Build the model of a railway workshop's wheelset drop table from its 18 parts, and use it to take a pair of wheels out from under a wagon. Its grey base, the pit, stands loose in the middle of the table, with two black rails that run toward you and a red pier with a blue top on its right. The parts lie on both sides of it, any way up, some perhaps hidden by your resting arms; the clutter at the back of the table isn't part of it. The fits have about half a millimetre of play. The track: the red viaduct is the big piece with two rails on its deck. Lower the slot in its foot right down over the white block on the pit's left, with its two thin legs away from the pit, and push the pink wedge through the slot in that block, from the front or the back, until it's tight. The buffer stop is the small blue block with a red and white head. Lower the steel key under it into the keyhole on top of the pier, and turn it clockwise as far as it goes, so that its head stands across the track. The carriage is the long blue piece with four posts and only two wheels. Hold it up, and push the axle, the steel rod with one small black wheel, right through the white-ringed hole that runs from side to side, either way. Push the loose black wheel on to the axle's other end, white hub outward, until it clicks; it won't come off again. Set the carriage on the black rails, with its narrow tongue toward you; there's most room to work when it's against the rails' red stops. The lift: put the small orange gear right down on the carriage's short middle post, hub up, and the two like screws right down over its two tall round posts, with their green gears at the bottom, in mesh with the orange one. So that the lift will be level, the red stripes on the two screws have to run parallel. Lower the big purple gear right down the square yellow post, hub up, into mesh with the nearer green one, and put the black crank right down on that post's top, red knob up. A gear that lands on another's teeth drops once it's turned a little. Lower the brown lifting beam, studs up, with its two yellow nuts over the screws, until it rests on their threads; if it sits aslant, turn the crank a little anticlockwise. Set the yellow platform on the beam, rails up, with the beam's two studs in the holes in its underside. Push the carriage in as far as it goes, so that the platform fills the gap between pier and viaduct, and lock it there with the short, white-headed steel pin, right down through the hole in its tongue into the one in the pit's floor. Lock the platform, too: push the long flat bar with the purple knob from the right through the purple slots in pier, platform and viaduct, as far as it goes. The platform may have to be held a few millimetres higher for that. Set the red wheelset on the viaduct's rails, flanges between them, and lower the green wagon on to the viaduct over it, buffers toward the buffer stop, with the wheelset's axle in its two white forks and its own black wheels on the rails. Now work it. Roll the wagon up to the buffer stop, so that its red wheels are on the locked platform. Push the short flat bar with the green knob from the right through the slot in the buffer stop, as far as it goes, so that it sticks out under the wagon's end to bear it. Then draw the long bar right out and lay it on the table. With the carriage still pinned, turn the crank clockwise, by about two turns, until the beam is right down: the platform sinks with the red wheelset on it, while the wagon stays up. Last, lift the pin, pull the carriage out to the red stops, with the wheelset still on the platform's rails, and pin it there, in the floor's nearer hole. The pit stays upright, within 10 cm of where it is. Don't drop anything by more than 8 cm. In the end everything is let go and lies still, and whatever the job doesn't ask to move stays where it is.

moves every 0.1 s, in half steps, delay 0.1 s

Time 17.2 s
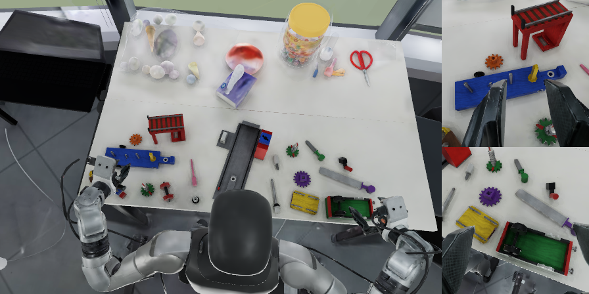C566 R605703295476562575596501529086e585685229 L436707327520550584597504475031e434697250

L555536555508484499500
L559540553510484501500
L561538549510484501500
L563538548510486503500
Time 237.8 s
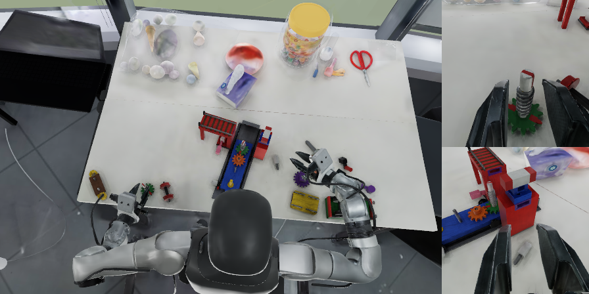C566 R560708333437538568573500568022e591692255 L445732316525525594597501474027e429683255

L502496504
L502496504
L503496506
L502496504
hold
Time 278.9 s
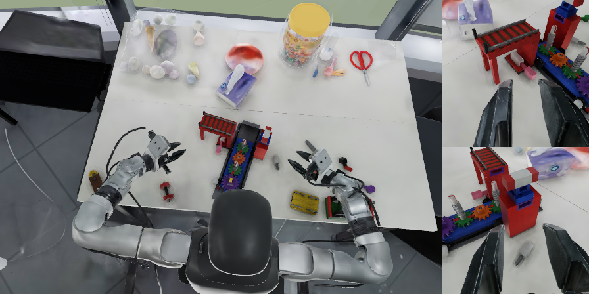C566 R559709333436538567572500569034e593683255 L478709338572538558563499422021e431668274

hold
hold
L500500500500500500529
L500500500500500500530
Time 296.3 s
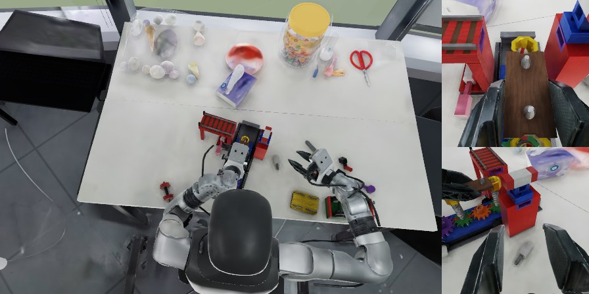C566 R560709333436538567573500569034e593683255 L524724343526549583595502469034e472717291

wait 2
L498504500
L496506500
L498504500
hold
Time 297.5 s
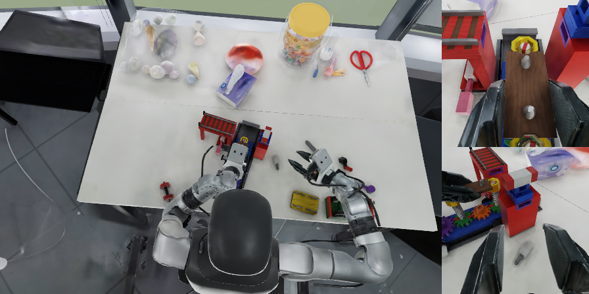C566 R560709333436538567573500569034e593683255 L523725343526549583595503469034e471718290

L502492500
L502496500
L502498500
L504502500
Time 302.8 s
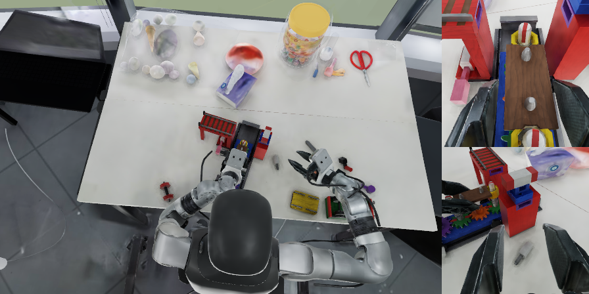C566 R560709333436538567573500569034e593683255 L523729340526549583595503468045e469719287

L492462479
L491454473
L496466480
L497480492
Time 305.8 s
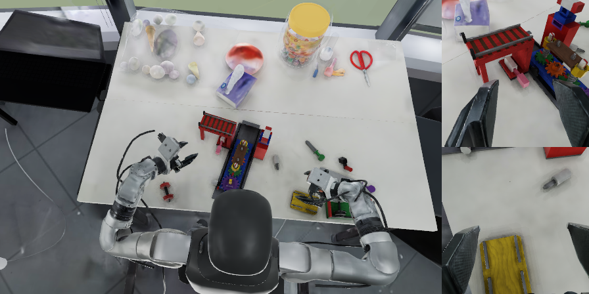C566 R568726314441574532544497590077e593676255 L483709337571537560565498424045e435701271

R521538464486484479500 L467498509504502504500
R521532468488484481500 L484498503
R516524474491488485500 L486500503
R510524483493492489500 L486498503
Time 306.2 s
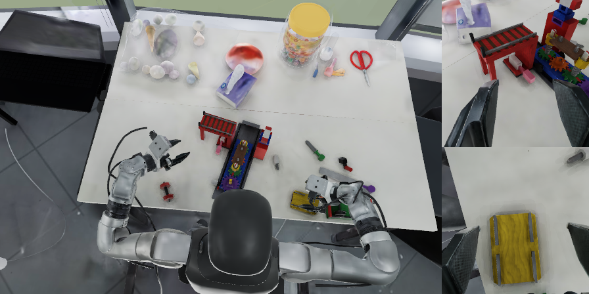C566 R571732308447582521535499594077e593676255 L479709338573536558562500421045e434700270

R503524490495496492500 L486498503
R501524492495498494500 L490500503
R501524490493498495500 L494500501
R499522490496496496500
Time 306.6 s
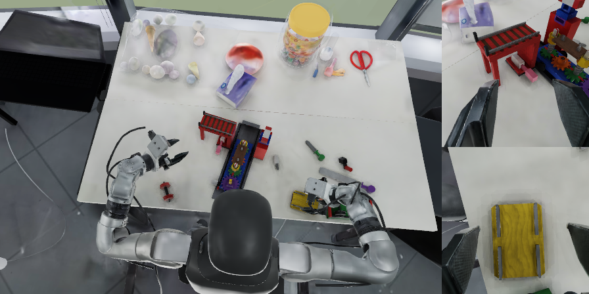C566 R572735307451585518532499595077e593677255 L478708338572536559563501422045e434699270

R499522490496496496500
R499520490496498496500
R499512494
R500508496
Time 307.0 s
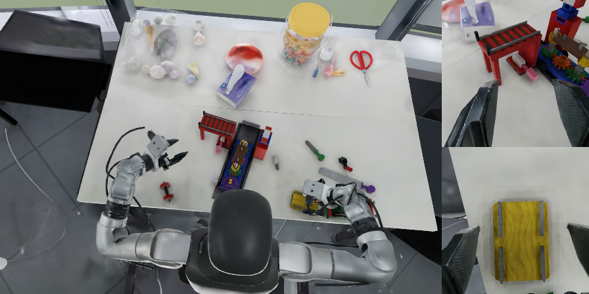C566 R572738306452586515531500595077e593679256 L477708338572537559563501422045e434699270

R500504498
R500504498
R500504496
R500504496
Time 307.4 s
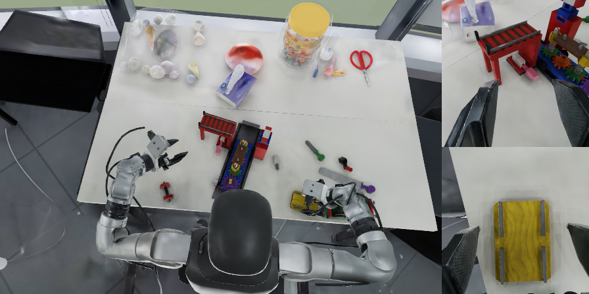C566 R572738306452587515531500595077e593679256 L477708338572537559563501422045e434699270

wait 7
R496512502
R494522505
R495520507
R498518504
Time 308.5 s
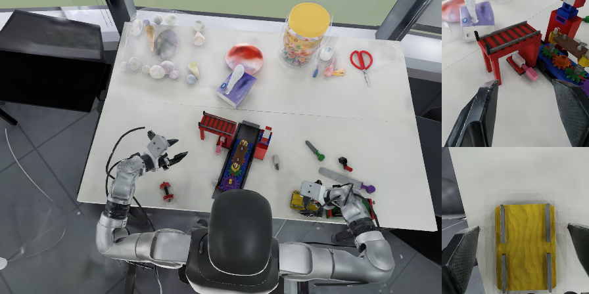C566 R570741306452586514530501595077e593681256 L477708338572537559563501422045e434699270

R496518502
R494518505
R494516505
R496510504
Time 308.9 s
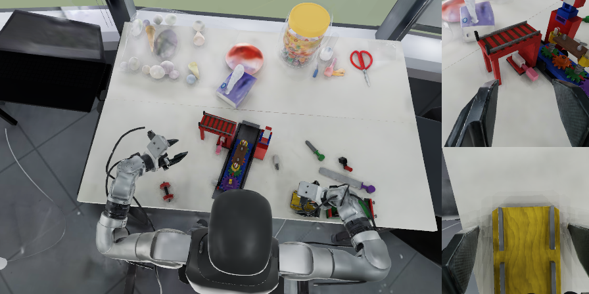C566 R569744306452587514530501595077e593684256 L477708338572537559563501422045e434699270

R496510502
R494510505
R494508505
R498504504
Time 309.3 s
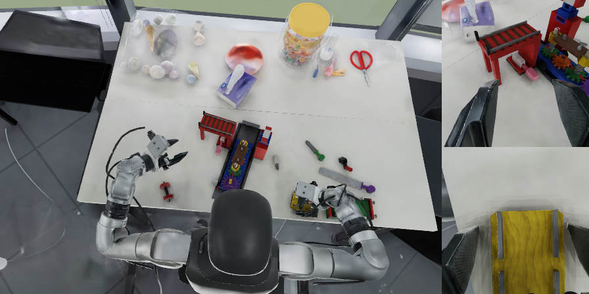C566 R569746307452587514530501595077e593686257 L477708338572537559563501422045e434699270

hold
hold
hold
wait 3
R500500500500500500469
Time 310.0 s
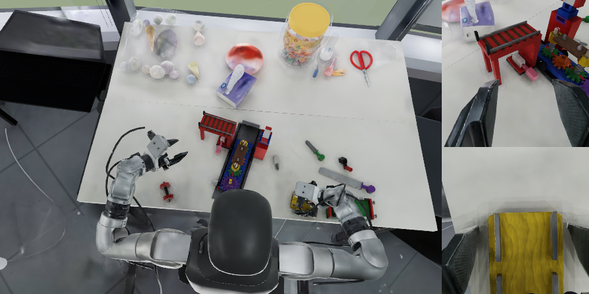C566 R568746307452587514530501595077e593687257 L477708338572537559563501422045e434699270

R500500500500500500469
R500500500500500500482
R500500500500500500488
R500484500500500500488
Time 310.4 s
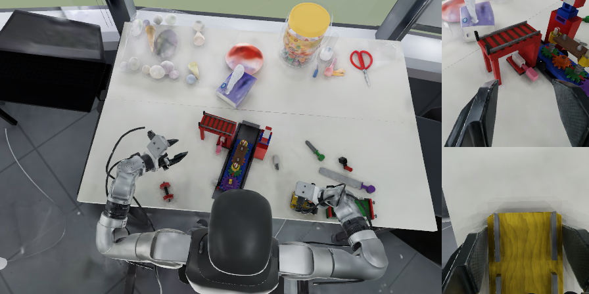C566 R569746307453587515531500595060e593686257 L477708338572537559563501422045e434699270

R500468500500500500488
R496448500
R492436503
R492454503
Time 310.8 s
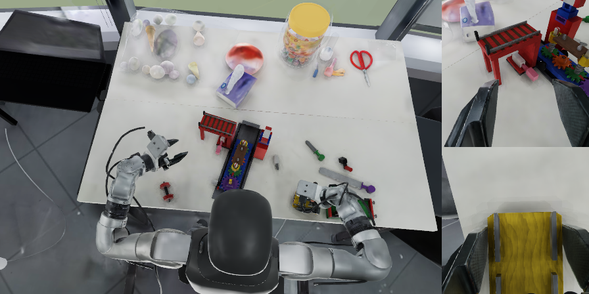C566 R570741307454588514531501595060e593683257 L477708338572537559563501422045e434699270

R492476503
R492492503
R496494502
R498494502
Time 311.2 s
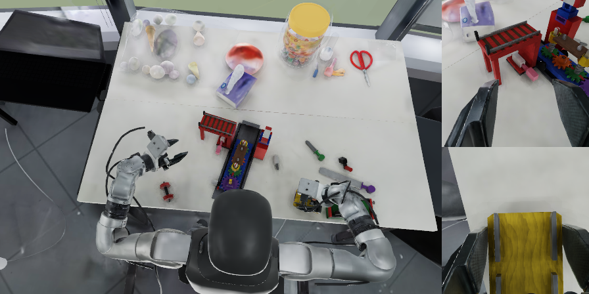C566 R569738307453587514531501595060e593679256 L477708338572537559563501422045e434699270

R498494502
R498496502
hold
hold
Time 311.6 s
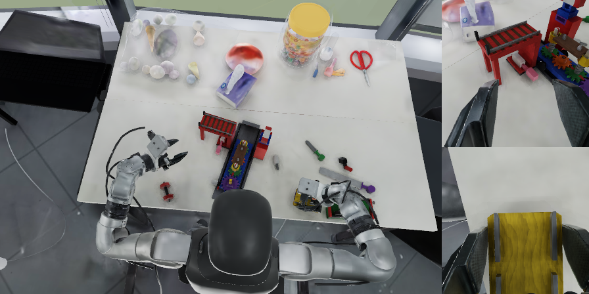C566 R569737307453587515531500595060e593679257 L477708338572537559563501422045e434699270

hold
R483488510
R465476517
R448466525
R440468524
R444474521
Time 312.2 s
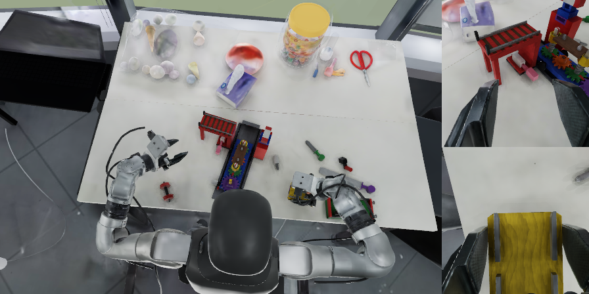C566 R562731312453586517530498595060e593680260 L477708338572537559563501422045e434699270

R446478519494504499490
R444478521494504499490
R446480523494504499490
R448482525494504499490
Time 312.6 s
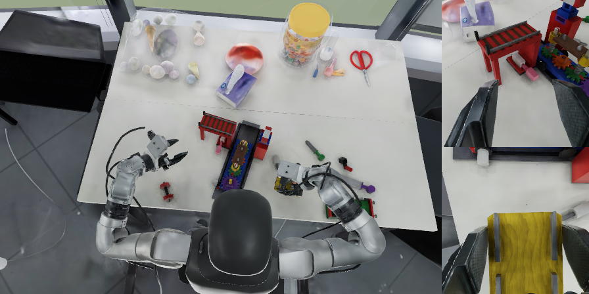C566 R551725318452586518530497595060e591684270 L477708338572537559563501422045e434699270

R446484529494504499490
R447484531
R449486535496504498490
R448486541498506498490
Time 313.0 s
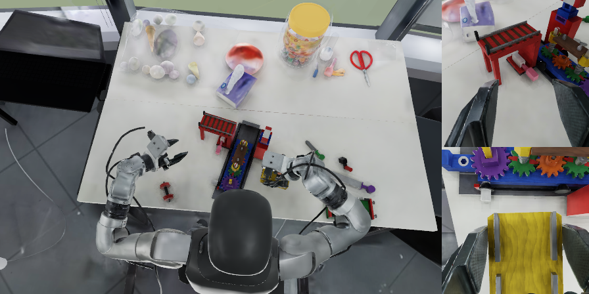C566 R539720323450585515529500596060e586686282 L477708338572537559563501422045e434699270

R450486541498506498490
R450488545500506496490
R446490551500506496490
R448490551502506496490
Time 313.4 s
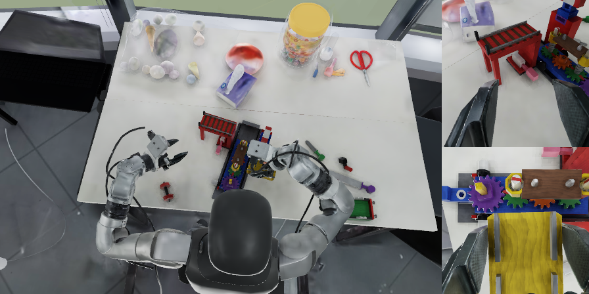C566 R528717329449585514530502595060e578686293 L477708338572537559563501422045e434699270

R454494548502506496490
R460496546504506496490
R464496542
R469494537
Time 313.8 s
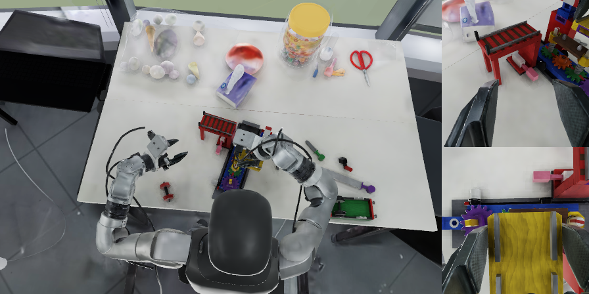C566 R519717336450585514532503595060e569685300 L477708338572537559563501422045e434699270

R475494532
R480502526
R488506519
R489506515
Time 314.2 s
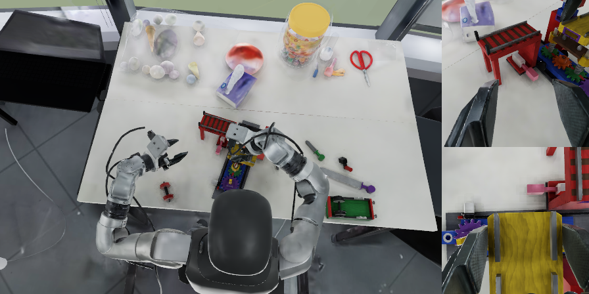C566 R515717340450586515533503594060e564684303 L477708338572537559563501422045e434699270

R489508513
R489510513504500500490
R489510513
R491506511
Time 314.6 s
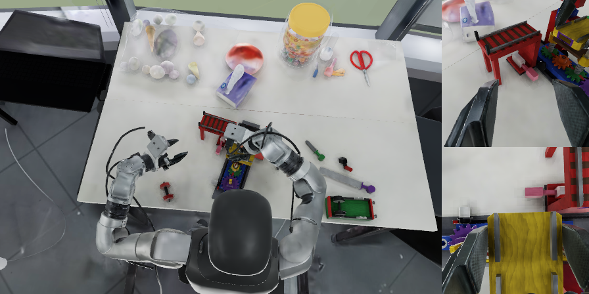C566 R514720341450585515534503594060e563685303 L477708338572537559563501422045e434699270

R493500509506498497490e496490502
R497498506506498497490e498488502
R494496503
R492492503
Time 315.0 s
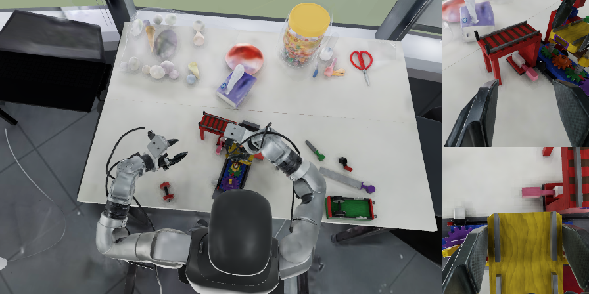C566 R514721342450585516534503594060e562685303 L477708338572537559563501422045e434699270

R494492505
R496494502
R498496502
hold
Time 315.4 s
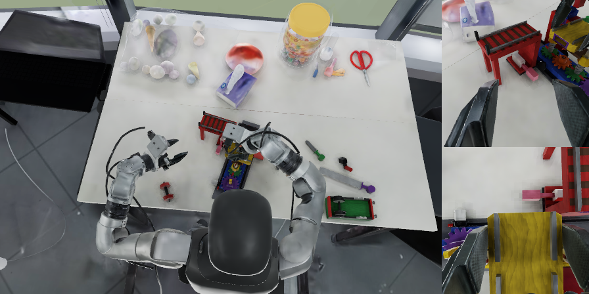C566 R513720343450585516533501594060e562685303 L477708338572537559563501422045e434699270

hold
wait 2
R500504500
R502508502
R502506502
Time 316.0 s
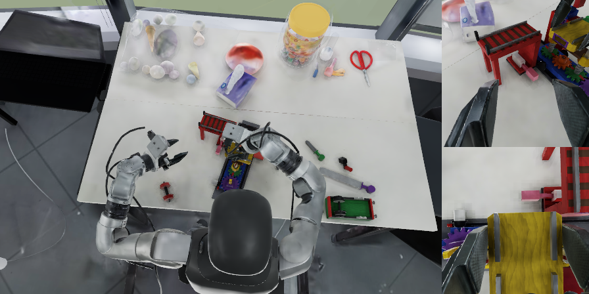C566 R513720343451585517533501594060e562684304 L477708338572537559563501422045e434699270

R502506500
R502504500
R502504500
R502504500
R502504500
R502504500
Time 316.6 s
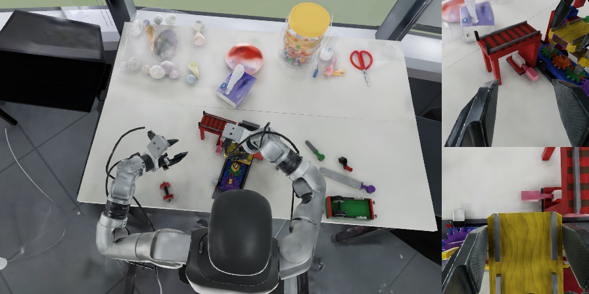C566 R513721343451585517533501594060e562685304 L477708338572537559563501422045e434699270

hold
hold
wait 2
R502504500500502498490
R502510500
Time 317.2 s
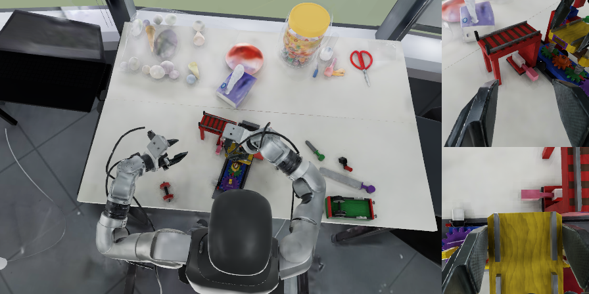C566 R514721343451585517533501594060e562685303 L477708338572537559563501422045e434699270

R502510500
R500510498
R500508498
R500508498
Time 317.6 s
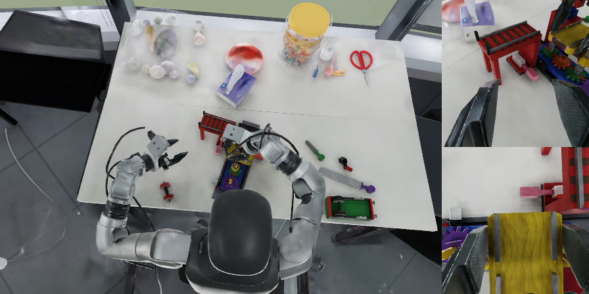C566 R514723343452586517535501594060e562686303 L477708338572537559563501422045e434699270

R498508498
R498510500
R500510500
R500510498
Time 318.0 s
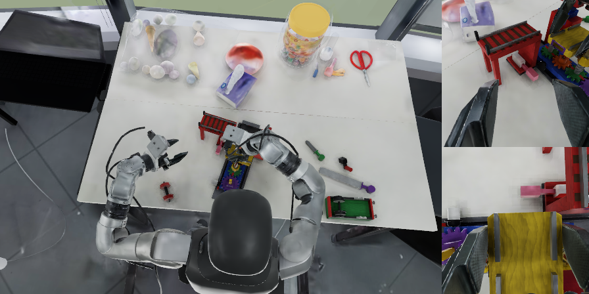C566 R514724343451586517534501594060e562687303 L477708338572537559563501422045e434699270

R500506498
hold
hold
hold
R500502498500500500514
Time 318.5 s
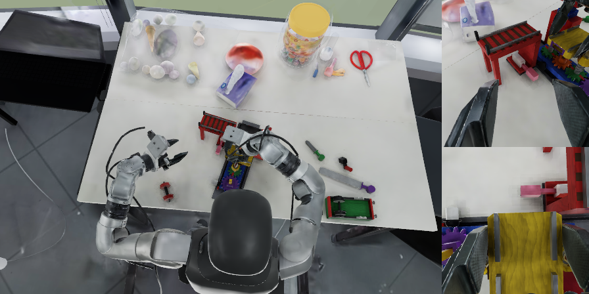C566 R514725343451586517534500594060e562687303 L477708338572537559563501422045e434699270

R500502498500500500513
R504496498500500500509
R506488497
R518468494
